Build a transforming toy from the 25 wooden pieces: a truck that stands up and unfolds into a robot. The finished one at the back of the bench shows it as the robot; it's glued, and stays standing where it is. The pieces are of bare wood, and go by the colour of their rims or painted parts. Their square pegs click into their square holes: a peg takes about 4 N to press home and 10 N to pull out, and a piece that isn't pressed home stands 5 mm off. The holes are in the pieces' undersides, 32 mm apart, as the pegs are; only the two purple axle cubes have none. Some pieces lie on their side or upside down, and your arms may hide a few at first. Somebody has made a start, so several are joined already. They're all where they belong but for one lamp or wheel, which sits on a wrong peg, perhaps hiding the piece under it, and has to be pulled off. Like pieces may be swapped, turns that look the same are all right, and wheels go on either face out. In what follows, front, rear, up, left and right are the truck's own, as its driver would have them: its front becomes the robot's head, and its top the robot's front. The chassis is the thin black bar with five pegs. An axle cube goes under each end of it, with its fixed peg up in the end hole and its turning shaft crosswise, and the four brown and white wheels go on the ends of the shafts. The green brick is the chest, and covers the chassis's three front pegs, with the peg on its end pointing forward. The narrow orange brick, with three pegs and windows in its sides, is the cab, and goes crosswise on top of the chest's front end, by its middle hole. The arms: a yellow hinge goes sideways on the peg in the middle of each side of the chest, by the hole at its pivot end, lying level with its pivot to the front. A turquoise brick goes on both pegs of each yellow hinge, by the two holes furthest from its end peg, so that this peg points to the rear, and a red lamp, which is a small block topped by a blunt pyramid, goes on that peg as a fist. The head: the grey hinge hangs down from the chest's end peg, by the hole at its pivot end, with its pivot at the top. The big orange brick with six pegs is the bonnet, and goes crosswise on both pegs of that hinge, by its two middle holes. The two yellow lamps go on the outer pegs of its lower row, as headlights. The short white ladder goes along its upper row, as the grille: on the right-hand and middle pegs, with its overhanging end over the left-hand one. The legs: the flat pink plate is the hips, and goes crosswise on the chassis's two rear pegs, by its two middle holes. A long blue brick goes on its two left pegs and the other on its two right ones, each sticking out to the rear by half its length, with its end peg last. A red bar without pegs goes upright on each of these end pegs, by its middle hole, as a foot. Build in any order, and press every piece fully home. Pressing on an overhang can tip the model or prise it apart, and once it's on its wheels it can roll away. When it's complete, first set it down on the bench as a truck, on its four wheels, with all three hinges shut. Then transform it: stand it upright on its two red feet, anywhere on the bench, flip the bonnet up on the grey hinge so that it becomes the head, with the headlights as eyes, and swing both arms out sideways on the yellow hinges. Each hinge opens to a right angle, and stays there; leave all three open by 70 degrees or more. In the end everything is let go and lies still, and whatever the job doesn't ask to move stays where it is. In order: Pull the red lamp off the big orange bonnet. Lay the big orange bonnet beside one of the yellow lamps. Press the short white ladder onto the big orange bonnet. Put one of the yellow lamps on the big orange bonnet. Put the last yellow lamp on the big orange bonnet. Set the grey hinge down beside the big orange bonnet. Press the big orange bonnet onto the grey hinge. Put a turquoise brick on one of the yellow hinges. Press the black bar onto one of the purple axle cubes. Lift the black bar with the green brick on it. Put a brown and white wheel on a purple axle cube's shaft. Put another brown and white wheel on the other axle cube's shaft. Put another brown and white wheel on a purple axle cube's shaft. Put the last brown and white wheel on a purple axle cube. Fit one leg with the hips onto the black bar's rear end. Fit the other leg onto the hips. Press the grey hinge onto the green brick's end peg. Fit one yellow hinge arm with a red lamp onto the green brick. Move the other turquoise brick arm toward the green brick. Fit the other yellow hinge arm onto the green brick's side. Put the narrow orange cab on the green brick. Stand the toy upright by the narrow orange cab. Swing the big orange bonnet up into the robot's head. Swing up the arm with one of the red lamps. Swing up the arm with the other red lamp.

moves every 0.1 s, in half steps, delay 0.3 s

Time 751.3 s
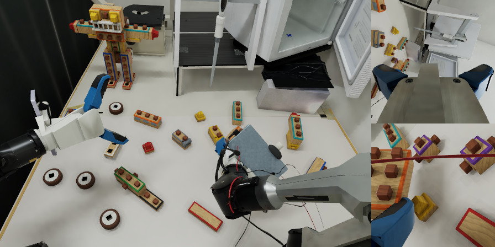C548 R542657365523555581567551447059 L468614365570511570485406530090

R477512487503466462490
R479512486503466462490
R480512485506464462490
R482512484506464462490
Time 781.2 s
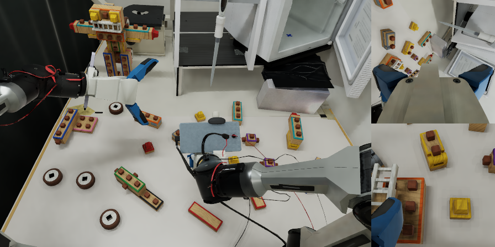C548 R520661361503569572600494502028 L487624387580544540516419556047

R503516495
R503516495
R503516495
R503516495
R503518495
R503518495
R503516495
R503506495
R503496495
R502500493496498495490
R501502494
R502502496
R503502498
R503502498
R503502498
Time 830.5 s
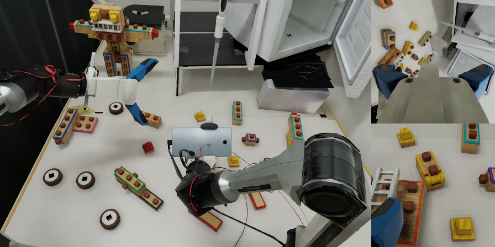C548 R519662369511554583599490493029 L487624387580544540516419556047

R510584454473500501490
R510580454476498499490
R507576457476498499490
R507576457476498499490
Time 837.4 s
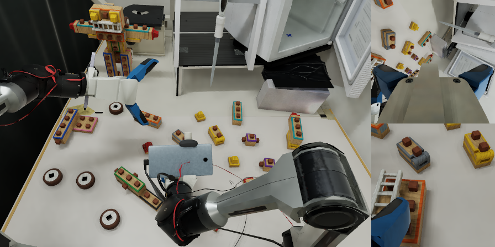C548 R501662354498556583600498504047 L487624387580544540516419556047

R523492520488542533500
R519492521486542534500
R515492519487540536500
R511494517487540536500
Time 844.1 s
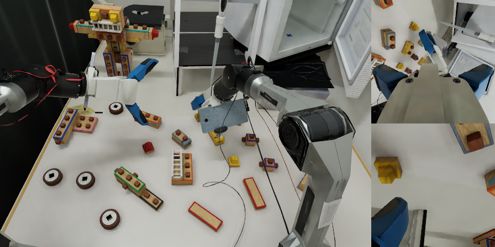C548 R522661413481587546406499465043 L487624387580544540516419556047

R498532501
R499530498
R500530497
R500532497
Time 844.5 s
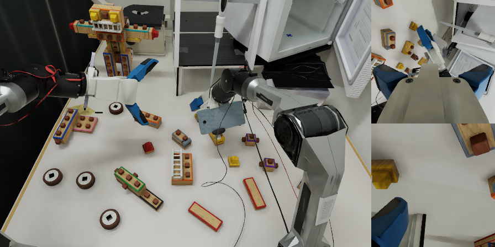C548 R521664416481586547406498465043 L487624387580544540516419556047

R500530497
R501524494
R501518492
R501514492
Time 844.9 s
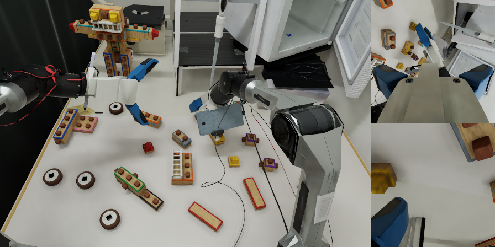C548 R521667417481586547406498465043 L487624387580544540516419556047

R501514492
R501514492
R501512492
R501508494
R500504497
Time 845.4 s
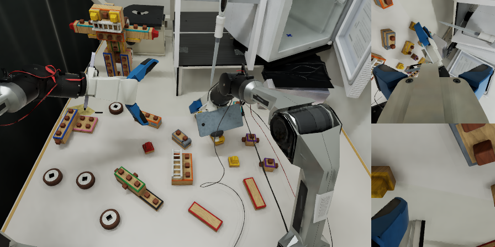C548 R521669417481586547406498465043 L487624387580544540516419556047

hold
hold
hold
R500500500500500500460
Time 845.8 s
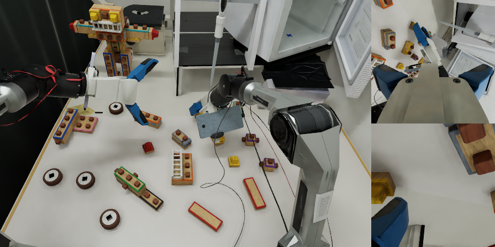C548 R521670416481587546407499464043 L487624387580544540516419556047

R500500500500500500460
R500500500500500500473
R500500500500500500485
R500500500500500500485
R500500500500500500485
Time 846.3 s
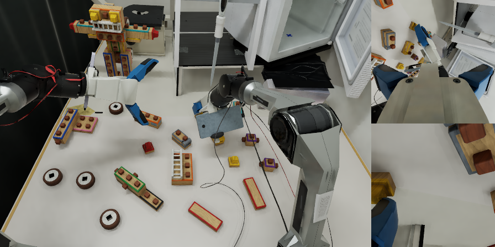C548 R521670416481587546407499464015 L487624387580544540516419556047

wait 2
R500478500
R500456500
R499438486499486496490
R497422474499474493490
R494426464499462493490
R492436458499458493490
R489448453501456494490
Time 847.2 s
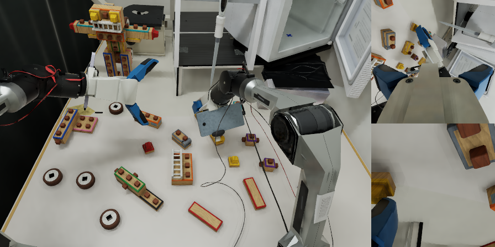C548 R521666415481588544408499461015 L487624387580544540516419556047

R484452451501454494490
R482454448502454496490
R481458444502452496490
R480462439502452499490
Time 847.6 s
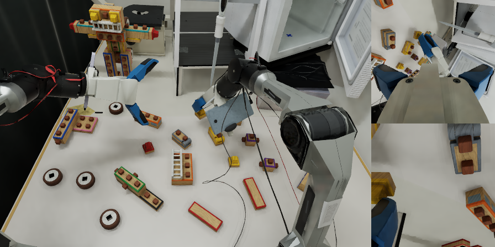C548 R520659409475589539418502443015 L487624387580544540516419556047

R478468433502452499490
R479476425500454497490
R479484418499454498490
R478490410499452498490
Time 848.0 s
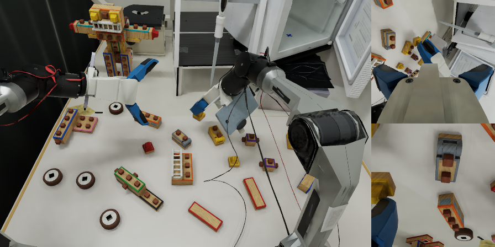C548 R516653401467589532438505422015 L487624387580544540516419556047

R477492406497452500490
R479494402497452500490
R479494402497454500490
R486494427498466501490
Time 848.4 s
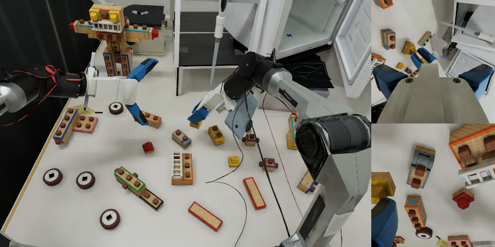C548 R513652389460589523460506409015 L487624387580544540516419556047

R488494433497470502490
R488496436497472502490
R486496434497472502490
R488494443497476502490
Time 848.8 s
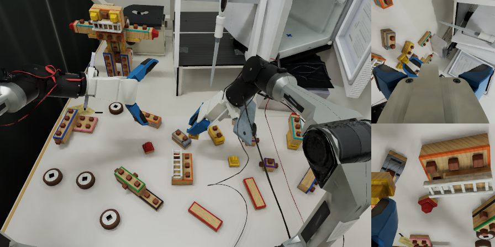C548 R511652378457589514480506402015 L487624387580544540516419556047

R489498453497482502490
R490502462497486502490
R493506465497488502490
R492506471498490501490
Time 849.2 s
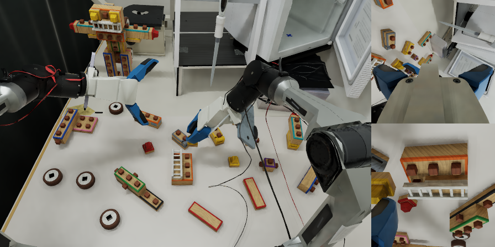C548 R510653371455589509492506400015 L487624387580544540516419556047

R493504475500492503490
R493502478500492503490
R492502481500492503490
R494498487
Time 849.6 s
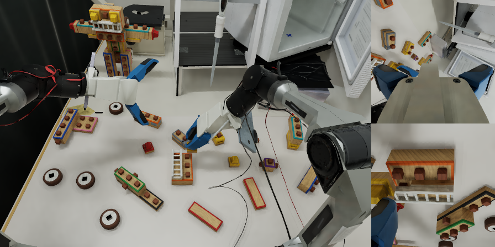C548 R509655367454589505498504400015 L487624387580544540516419556047

R495494491
R495492494
R495492494
R495492494
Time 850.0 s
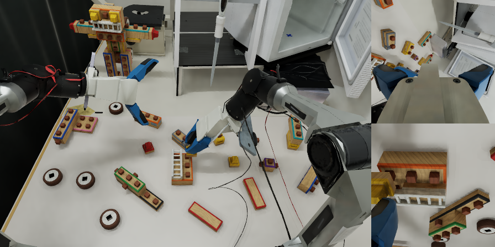C548 R509657365454589503502504400015 L487624387580544540516419556047

R495492494
R495492494
R496494495
R499496496
hold
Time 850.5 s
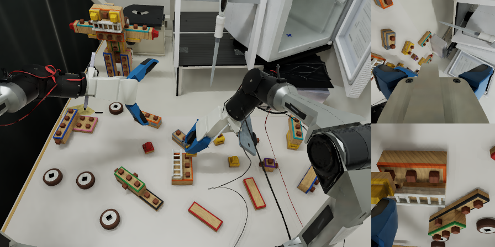C548 R509657365453588503502504400015 L487624387580544540516419556047

hold
hold
hold
R496506498495500504490
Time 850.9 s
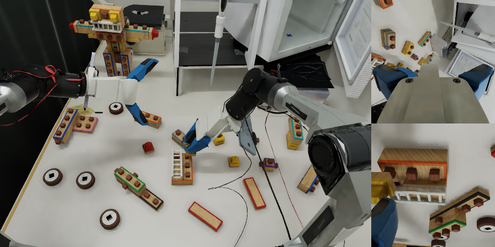C548 R508656365453588503502505400015 L487624387580544540516419556047

R493510498491500507490
R492512496491500507490
R495518497491500505490
R496522498494500502490
R498522497
R500518497
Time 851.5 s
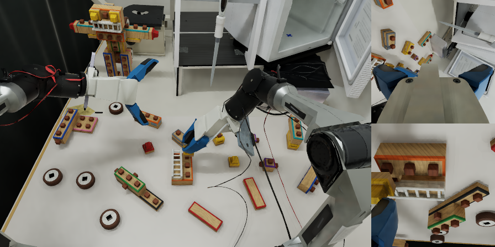C548 R507656364450586502502503400015 L487624387580544540516419556047

R501516502
R501514502
R502514503
R501514502
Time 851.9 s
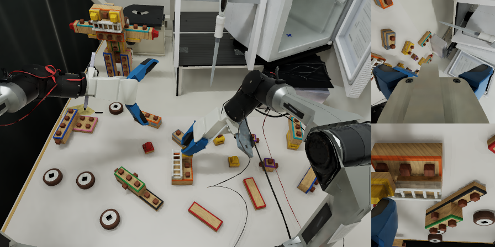C548 R506657363449586500503502400015 L487624387580544540516419556047

R501510502
R502506503
R501502504
hold
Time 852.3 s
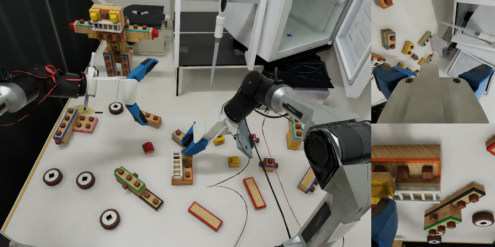C548 R506658363449586499503500400015 L487624387580544540516419556047

hold
hold
hold
R501498504
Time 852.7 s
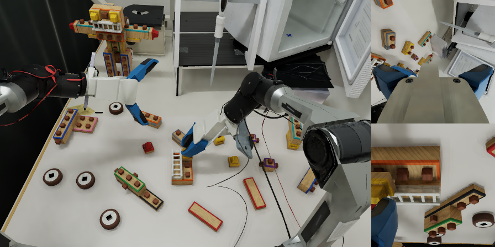C548 R506659363449586499503500400015 L487624387580544540516419556047

R503498508
R503498508
R501496507
R499494506
R499494506
R499496506
R498496504
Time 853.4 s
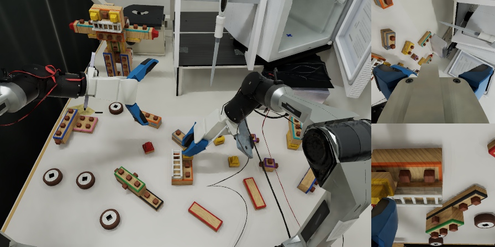C548 R507659364449586499502500400015 L487624387580544540516419556047

hold
hold
hold
hold
hold
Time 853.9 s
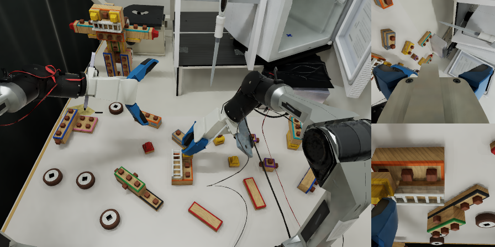C548 R506659364449586499502500400015 L487624387580544540516419556047

R500506497
R500512497498498501490
R502518496
R502518493
R502514493
R502510493
R502508493
R502508493
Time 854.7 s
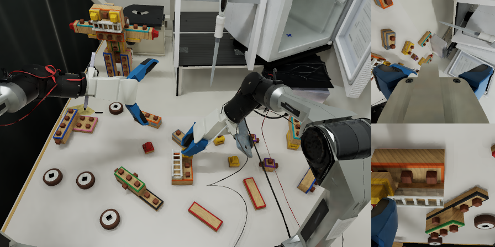C548 R506660364449586499504501400015 L487624387580544540516419556047

R502508493
R503508495
R502504496
hold
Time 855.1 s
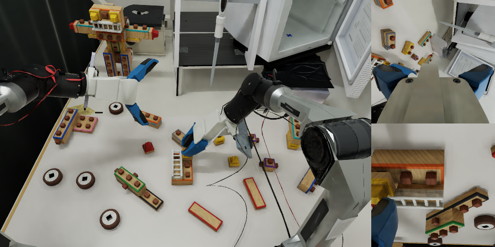C548 R506660364449586499503501400015 L487624387580544540516419556047

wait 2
R508516497498498497490
R513532494498498494490
R517538492497498492490
R520544490494498489490
R520544487494498489490
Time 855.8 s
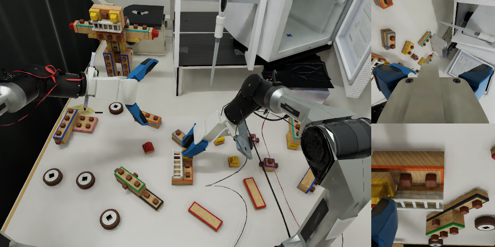C548 R506661364449586499503500400015 L487624387580544540516419556047

R520542487493498491490
R520540487493496491490
R519540485494496489490
R513526490495498494490
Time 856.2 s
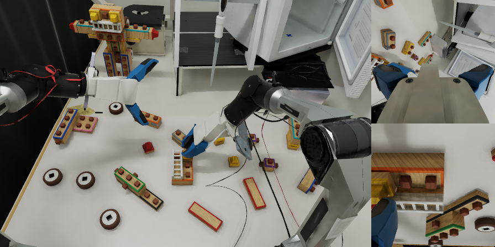C548 R506662364448586499503500400015 L487624387580544540516419556047

R503510495498498497490
R500500497499498498490
R497490500500500500490
R498492501
R498494501
R498494501
R498494501
R498494501
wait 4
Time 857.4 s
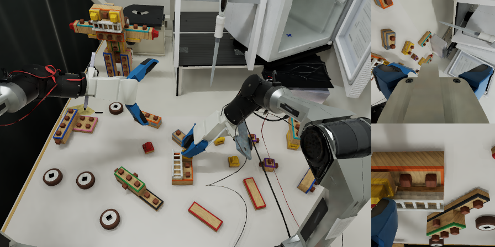C548 R506661364448586499502500400015 L487624387580544540516419556047

hold
R510518497499494496490
R517536492497486492490
R521544488495484491490
R523550484493484491490
R525550483491492489490
R525550483490498490490
R526548485490504490490
